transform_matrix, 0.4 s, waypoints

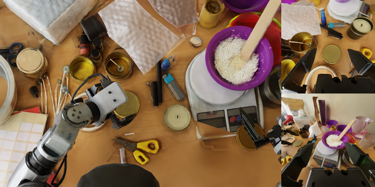R 237 -277 179, 88 36 -30, 38 -93 -2, 82. L 279 13 56, 34 -65 -68, -89 -45 -1, 82. Camera 105 -20 954, 21 -1 -98, -4 -100 0
right matrix: 0.289 0.376 0.880 0.237 0.098 -0.926 0.364 -0.277 0.952 -0.019 -0.305 0.179; gripper: 0.082
left matrix: 0.297 -0.891 0.343 0.279 -0.607 -0.454 -0.652 0.013 0.737 -0.014 -0.676 0.056; gripper: 0.082

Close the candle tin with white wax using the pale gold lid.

left matrix: 0.304 -0.893 0.332 0.280 -0.607 -0.450 -0.655 0.013 0.734 -0.002 -0.679 0.055
